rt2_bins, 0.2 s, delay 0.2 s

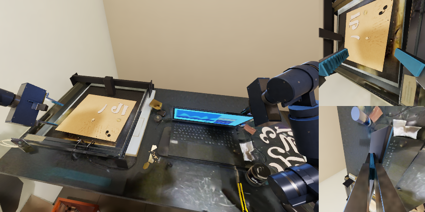R 627 -360 231, 47 0 -89, -89 0 -47, 0. L 649 484 185, 41 -41 -82, -88 6 -47, 92. Base. Camera 152 4 687, 75 1 -66, 1 -100 1

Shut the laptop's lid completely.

0 127 128 128 128 128 128 255 128 128 128 128 128 128 1 128 128 128
